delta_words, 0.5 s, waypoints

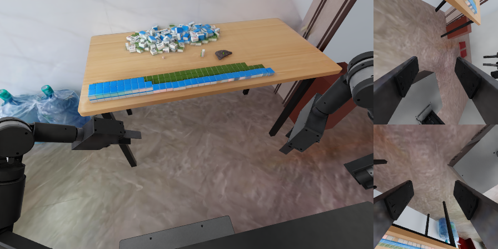R 342 507 314, -6 100 3, -58 -1 -82, 62. L -184 513 335, 65 66 37, 73 -68 -8, 55. Base. Head -12 52. Camera 589, 1 79 61, 100 -1 0

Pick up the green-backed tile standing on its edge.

R left 1 tipaway 0 close 6 L right 95 up 63 away 1 tipnear 6 cw 8 tipright 14 close 10 B500500500
